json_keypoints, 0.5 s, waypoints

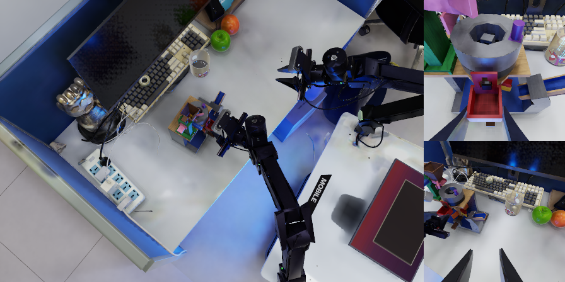R 340 -204 285, 85 26 -46, 29 -96 -1, 28. L 451 1 135, 87 -2 -50, -3 -100 -1, 34. Camera 269 337 1332, 14 -23 -96, -86 -50 0
{"right": {"points": [238.1, -235.3, 340.6, 333.0, -181.3, 285.5, 346.8, -227.0, 285.1]}, "left": {"points": [346.7, 3.3, 194.3, 450.2, -25.8, 134.5, 451.6, 27.8, 135.1]}}

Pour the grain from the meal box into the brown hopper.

{"right": {"points": [237.8, -235.2, 340.6, 332.7, -181.4, 285.3, 346.4, -226.7, 284.8]}, "left": {"points": [343.6, 4.8, 180.7, 444.8, -16.9, 116.7, 446.1, 23.0, 117.7]}}
